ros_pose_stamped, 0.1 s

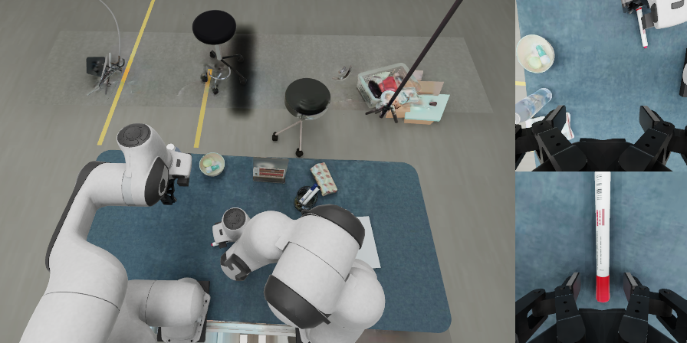R 230 51 21, 0 0 -100, 97 26 0, 50. L 338 251 321, 1 2 -100, -100 0 -1, 85. Camera 42 -22 1138, 40 1 -92, 1 -100 0
right_pose: {position: {x: 0.2296, y: 0.0506, z: 0.0208}, orientation: {x: 0.608, y: 0.794, z: 0.001, w: 0.000}}
right_gripper: {position: 0.0498}
left_pose: {position: {x: 0.3384, y: 0.2506, z: 0.3211}, orientation: {x: -0.706, y: 0.708, z: 0.004, w: 0.009}}
left_gripper: {position: 0.0849}

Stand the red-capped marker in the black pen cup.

right_gripper: {position: 0.0456}
